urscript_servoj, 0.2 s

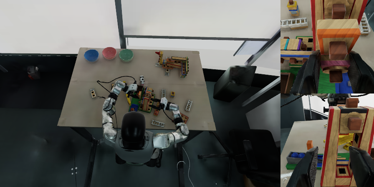R joints -31 -54 33 17 62 -16 66, 296 -94 139, 22 97 1, 97 -22 -1, 42. L joints -85 29 -62 63 -43 -2 -85, 344 -6 144, -18 -84 -51, -98 20 1, 31. Camera -180 -18 1139, 48 0 -88, 4 -100 2
servoj([-0.5412, -0.9379, 0.5674, 0.2972, 1.0737, -0.2708, 1.1516]) # right
rq_move(125) # right
servoj([-1.4892, 0.5013, -1.0767, 1.0909, -0.7504, -0.0362, -1.4862]) # left
rq_move(158) # left

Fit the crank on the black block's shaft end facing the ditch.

servoj([-0.5430, -0.9401, 0.5690, 0.2882, 1.0752, -0.2687, 1.1492]) # right
rq_move(130) # right
servoj([-1.4898, 0.4940, -1.0787, 1.0975, -0.7529, -0.0436, -1.4888]) # left
rq_move(255) # left
